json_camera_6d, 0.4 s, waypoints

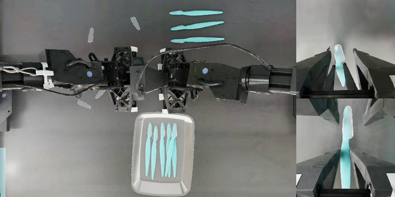R 34 -39 820, -32 3 95, -4 -100 2, 9. L -13 -43 825, 43 1 90, 0 -100 1, 27. Camera 870, -2 -1 -100
{"right": {"position": [0.034, -0.039, 0.820], "rotation": [-0.948, 0.031, -0.317, -0.038, -0.999, 0.015], "gripper": 0.009}, "left": {"position": [-0.013, -0.043, 0.825], "rotation": [-0.903, 0.007, 0.429, -0.002, -1.000, 0.013], "gripper": 0.027}}

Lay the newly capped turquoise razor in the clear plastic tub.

{"right": {"position": [0.040, -0.036, 0.802], "rotation": [-0.952, -0.009, -0.306, 0.005, -1.000, 0.015], "gripper": 0.000}, "left": {"position": [-0.058, -0.045, 0.819], "rotation": [-0.904, -0.059, 0.422, 0.071, -0.997, 0.013], "gripper": 0.028}}
